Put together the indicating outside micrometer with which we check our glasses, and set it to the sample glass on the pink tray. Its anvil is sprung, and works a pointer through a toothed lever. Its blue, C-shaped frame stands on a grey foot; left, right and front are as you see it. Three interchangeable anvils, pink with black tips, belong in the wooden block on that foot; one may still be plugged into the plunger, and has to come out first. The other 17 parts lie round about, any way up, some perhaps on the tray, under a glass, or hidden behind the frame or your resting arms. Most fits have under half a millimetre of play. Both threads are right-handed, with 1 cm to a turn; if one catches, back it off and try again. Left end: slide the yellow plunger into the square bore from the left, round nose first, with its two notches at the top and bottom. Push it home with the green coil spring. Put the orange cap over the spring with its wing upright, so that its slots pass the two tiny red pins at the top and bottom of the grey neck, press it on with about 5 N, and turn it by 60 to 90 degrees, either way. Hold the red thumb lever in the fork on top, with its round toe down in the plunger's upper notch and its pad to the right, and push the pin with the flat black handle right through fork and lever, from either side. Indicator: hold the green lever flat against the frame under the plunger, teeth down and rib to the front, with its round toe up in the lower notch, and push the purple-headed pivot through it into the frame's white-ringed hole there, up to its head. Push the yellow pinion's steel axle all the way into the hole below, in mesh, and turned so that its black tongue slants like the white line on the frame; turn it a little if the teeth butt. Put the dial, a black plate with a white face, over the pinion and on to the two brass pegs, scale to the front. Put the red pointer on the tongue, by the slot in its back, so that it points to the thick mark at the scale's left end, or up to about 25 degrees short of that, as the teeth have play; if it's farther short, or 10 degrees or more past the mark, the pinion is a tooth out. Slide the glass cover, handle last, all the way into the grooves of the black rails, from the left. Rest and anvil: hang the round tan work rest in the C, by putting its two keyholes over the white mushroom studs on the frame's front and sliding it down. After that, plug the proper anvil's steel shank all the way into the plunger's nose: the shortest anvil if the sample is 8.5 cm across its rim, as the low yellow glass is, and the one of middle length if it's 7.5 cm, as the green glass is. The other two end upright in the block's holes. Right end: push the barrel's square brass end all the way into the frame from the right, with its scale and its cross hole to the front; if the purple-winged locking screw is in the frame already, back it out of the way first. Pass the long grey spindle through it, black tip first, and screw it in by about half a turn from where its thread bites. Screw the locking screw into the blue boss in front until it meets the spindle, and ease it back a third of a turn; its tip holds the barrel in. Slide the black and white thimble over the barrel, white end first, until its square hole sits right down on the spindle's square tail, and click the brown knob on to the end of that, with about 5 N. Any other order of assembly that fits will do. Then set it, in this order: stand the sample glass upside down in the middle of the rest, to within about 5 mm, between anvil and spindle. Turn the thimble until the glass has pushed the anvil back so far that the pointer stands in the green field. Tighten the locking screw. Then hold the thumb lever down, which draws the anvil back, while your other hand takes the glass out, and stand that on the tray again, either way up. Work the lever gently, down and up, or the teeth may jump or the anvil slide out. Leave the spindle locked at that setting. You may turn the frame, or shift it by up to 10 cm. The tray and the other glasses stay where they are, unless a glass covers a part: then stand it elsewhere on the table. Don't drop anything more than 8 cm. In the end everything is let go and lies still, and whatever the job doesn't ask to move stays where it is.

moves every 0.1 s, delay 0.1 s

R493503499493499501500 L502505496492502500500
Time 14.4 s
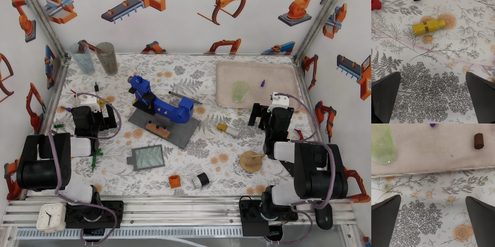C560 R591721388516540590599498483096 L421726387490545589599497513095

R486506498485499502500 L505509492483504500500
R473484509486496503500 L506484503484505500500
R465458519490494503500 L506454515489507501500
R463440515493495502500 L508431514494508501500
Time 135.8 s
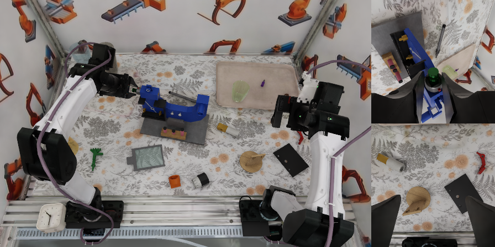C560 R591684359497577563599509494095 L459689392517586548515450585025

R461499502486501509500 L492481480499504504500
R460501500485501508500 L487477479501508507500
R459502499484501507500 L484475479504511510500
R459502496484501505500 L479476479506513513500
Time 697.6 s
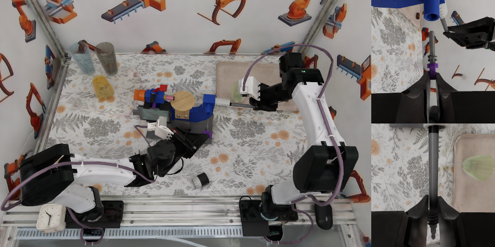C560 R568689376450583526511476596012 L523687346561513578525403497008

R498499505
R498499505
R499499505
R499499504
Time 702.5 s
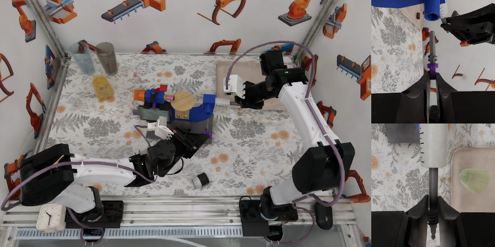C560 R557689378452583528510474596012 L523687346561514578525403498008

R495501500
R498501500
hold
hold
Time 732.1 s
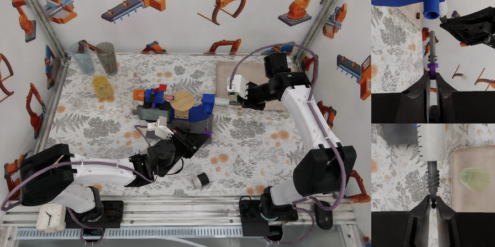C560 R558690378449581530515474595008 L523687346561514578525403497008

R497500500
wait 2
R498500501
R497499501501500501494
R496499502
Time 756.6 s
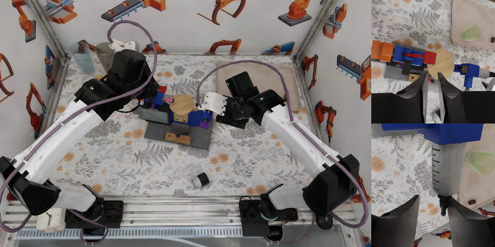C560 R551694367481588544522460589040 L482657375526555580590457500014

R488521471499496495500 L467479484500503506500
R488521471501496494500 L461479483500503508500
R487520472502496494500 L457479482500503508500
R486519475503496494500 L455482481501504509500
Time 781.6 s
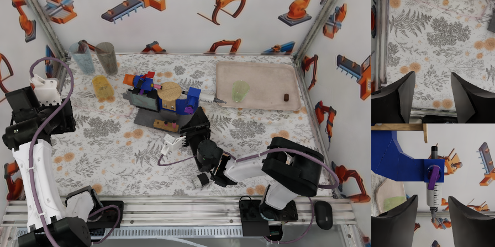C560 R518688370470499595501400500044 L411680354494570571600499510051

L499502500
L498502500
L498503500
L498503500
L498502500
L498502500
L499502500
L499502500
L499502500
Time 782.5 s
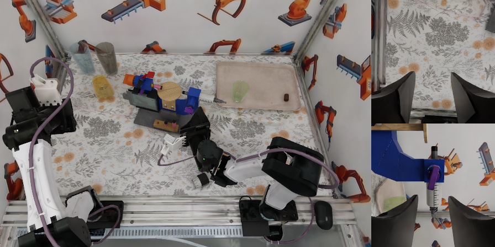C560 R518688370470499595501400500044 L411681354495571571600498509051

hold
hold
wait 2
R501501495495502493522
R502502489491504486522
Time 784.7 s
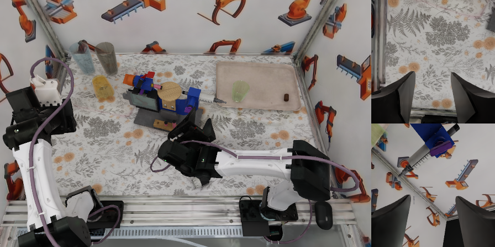C560 R518679361508525597423440522066 L411681354494571570600499510051

R494507504503506472500
R497507504503505476500
R498506504503504480500
R495506504503504481500
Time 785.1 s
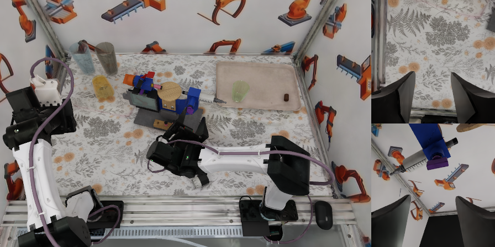C560 R513681363514522596414455523066 L411681354494571570600499510051

R495507504503504483500
R497507503503504484500
R498507503503504484500
R498507503503504484500
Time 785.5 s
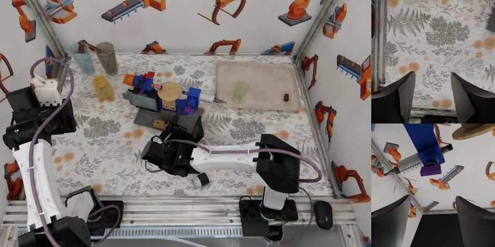C560 R510682364516521596411460524066 L411681354494571570600499510051

R498507503503503484500
R500506503503503485500
R502505502503503487500
R503504502503503489500
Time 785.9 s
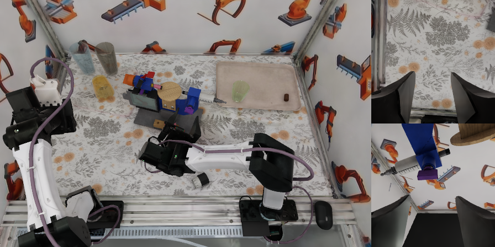C560 R508683364517520596409465524066 L411681354494571570600499510051

R504503501503503490500
R505503501503503490500
R505503501503503491500
R505503501503503491500
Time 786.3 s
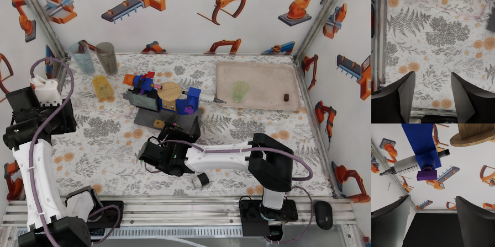C560 R508683364518520596409466524066 L411681354494571570600499510051

R504503501502503492500
R504502501502503494500
R503500501501502497500
R503499501
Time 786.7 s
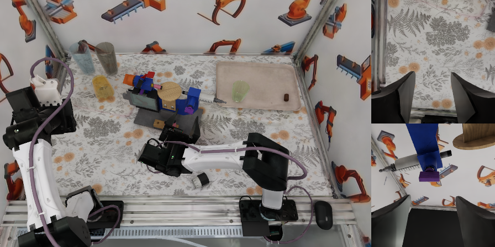C560 R509684364521517596407473525066 L411681354494571570600499510051

R502499501
hold
hold
hold
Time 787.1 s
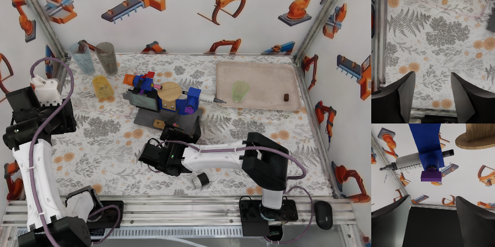C560 R509684365522516596407474526066 L411681354494571570600499510051

hold
R495499503501498502478
R490498506502497504478
R493500508502496504486
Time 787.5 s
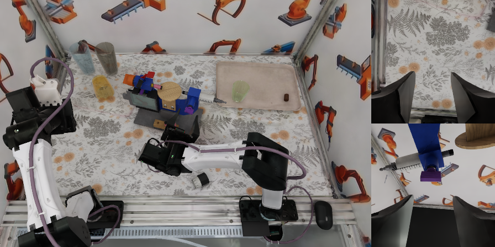C560 R508684365521516597407472525044 L411681354494571570600499510051

R499503508502496503500
R505505507501497501500
R506501505500498501500
R505497503
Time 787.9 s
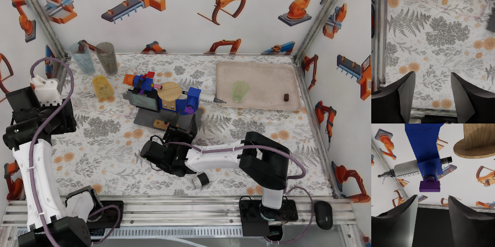C560 R509687367521514597406474524044 L411681354494571570600499510051

R504498503499499502500
R504500504
R504502506499500501500
R503504507
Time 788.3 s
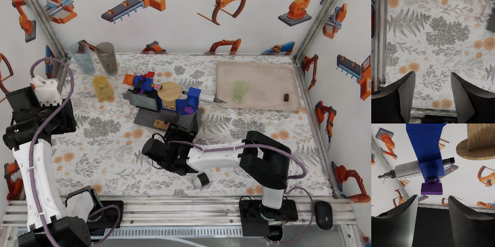C560 R510687369522514597407474525044 L411681354494571570600499510051

R502505506498500501500
R500506504
R499506502
R497506501
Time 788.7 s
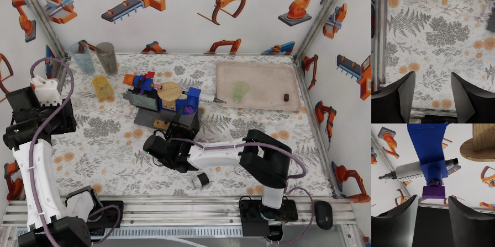C560 R511687370524513596407473527044 L411681354494571570600499510051

R497506501
R497506501
R497506501
R497506501
R498505501
R498504500
R499504500
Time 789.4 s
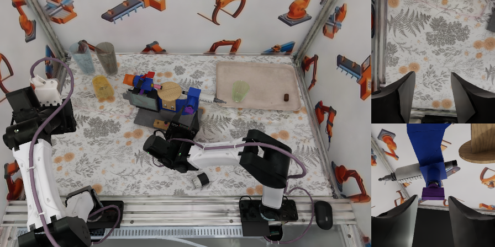C560 R511687371523515596407473526044 L411681354494571570600499510051

R500503500
hold
hold
R501500500501500500460
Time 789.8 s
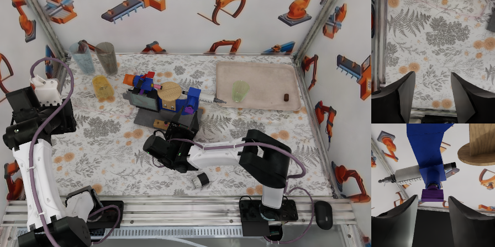C560 R511688371522516596407474526044 L411681354494571570600499510051

R501500500501500500460
R500501500500500500472
R500501500500500499472
R500501500500500499472
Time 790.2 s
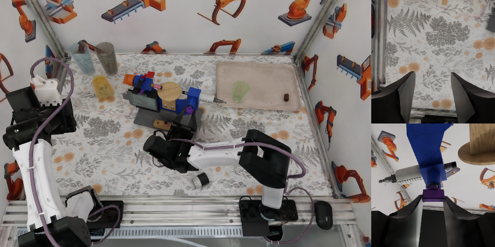C560 R511688371522515596407473526029 L411681354494571570600499510051

hold
hold
hold
hold
R500500500504500515490
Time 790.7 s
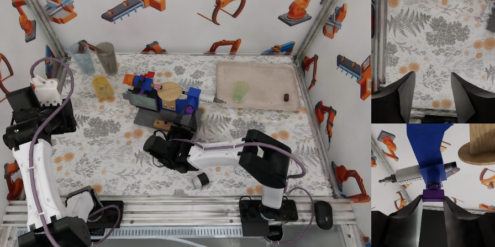C560 R511688371522515596407473526029 L411681354494571570600499510051

R500500501509499530490
R500500501513499544490
R499499501514499552490
R499499502515498556490
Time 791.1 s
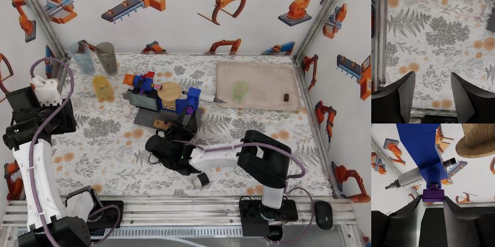C560 R511688371519511597416451523029 L411681354494571570600499510051

R499499502516498559490
R499499502517498560490
R499498502517498561490
R499498502517498561490
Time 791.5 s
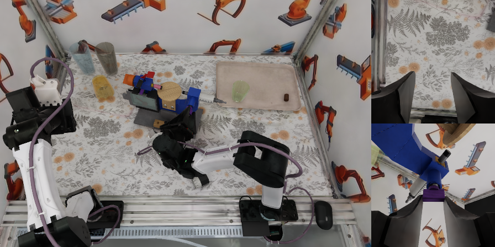C560 R511688371513505599456411510029 L411681354494571570600499510051

R499497502517498562490
R499497502517498562490
R500497503518498562490
R500497502513498546490
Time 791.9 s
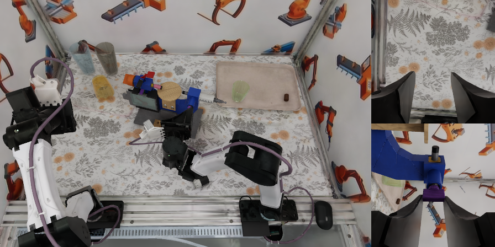C560 R512689371513498599501400497029 L411681354494571570600499510051

R500497502509498531490
R500497502505498518490
R500498501503499512490
R500498501502499509490
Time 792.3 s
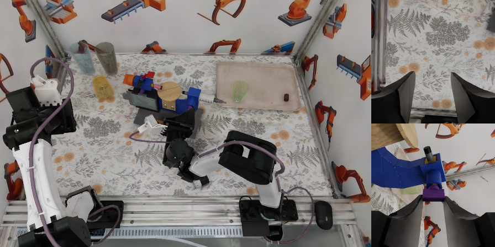C560 R512689371513493599528405490029 L411681354494571570600499510051

R500498501502499507490
R500498501502499505490
R500498501501499503490
R500498501
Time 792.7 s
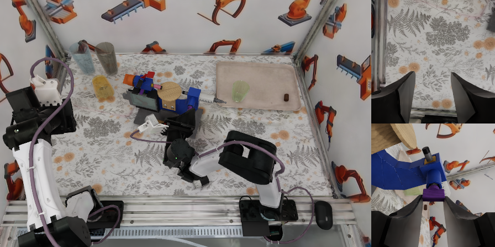C560 R512689371513493599533406489029 L411681354494571570600499510051

R500498501
R500498501
R500498501
R500498501
R500498501500500500490
R500499500500500501490
R500499500500500501519
R499500500500500500519
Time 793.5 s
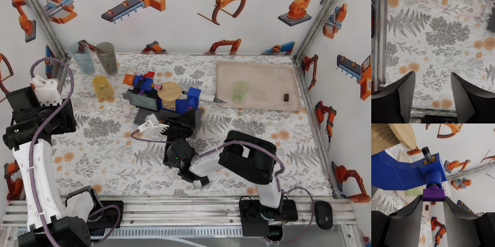C560 R512689371513493599535407489029 L411681354494571570600499510051

R500500500500500500517
R498500498
R496500496
R496500496
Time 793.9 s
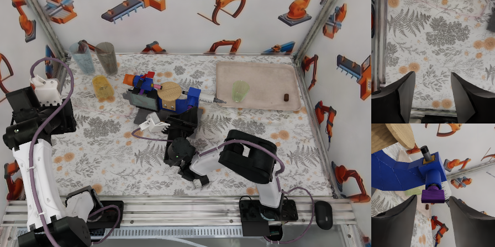C560 R513689372514493599535407488047 L411681354494571570600499510051

R496499496
R496500497
R497500498
R497500498
R497500498
R498500498
R498499499
R499500499
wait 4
R501499498
R502497496
R502495492500501500500
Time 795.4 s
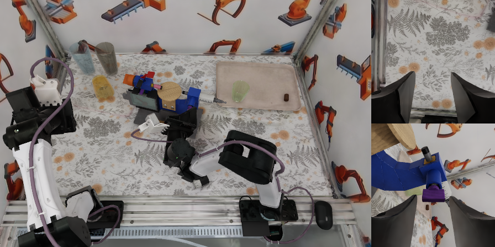C560 R512689371513493599535407489047 L411681354494571570600499510051

R503493488
R505490482500503501500
R508487478500504502500
R506488480500503503500
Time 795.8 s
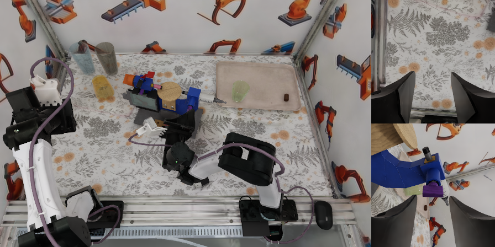C560 R510688368511493599533406489047 L411681354494571570600499510051

R505490485500502504500
R503499491498500503500
R502507495495498502500
R505511495492495502512
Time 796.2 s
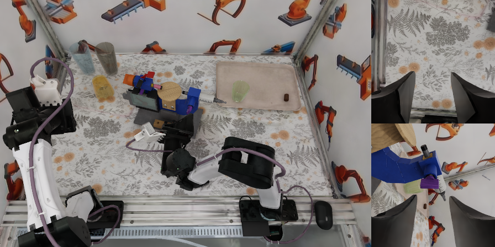C560 R509687363510493599533406490047 L411681354494571570600499510051

R506513493491493503512
R506513491490490504508
R504515490489489504500
R503516490488488504500
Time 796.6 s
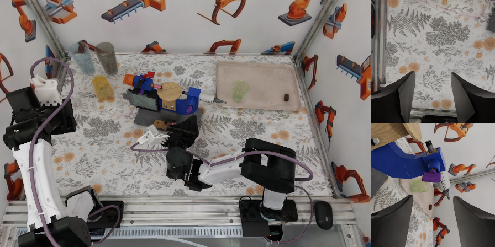C560 R511688361501502600537407501059 L411681354494571570600499510051

R504516490488488504500
R504517490488488504500
R505516489488488504500
R504516489488488504500
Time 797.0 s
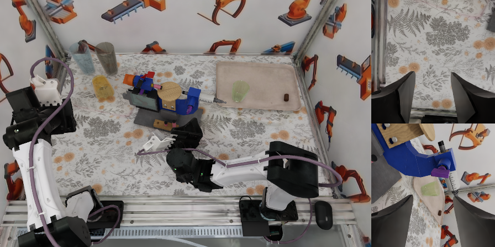C560 R511691358489511599539409514059 L411681354494571570600499510051

R504514488488488505500
R504514488488488505500
R504513488489488505500
R504513488489488505500
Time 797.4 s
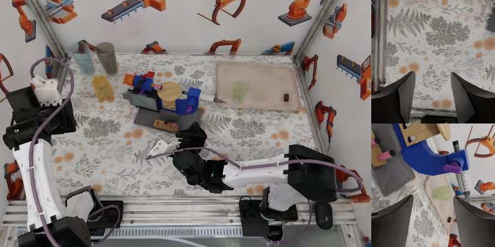C560 R512694355476521595540413529059 L411681354494571570600499510051

R504513488489489505500
R504512488488489505500
R505512489488489505500
R506512489488489505500
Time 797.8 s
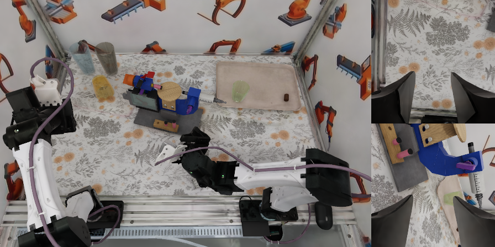C560 R512697351462529588538418543059 L411681354494571570600499510051

R506512490488489505500
R507512491488490505500
R506512492488490505500
R506512491488490505500
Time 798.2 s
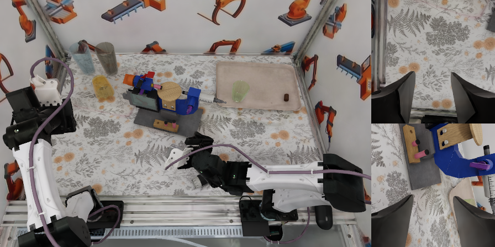C560 R513700347449536578534425557059 L411681354494571570600499510051

R505512490488490505500
R505511489488489505500
R505511489488489505500
R505511489488489505500
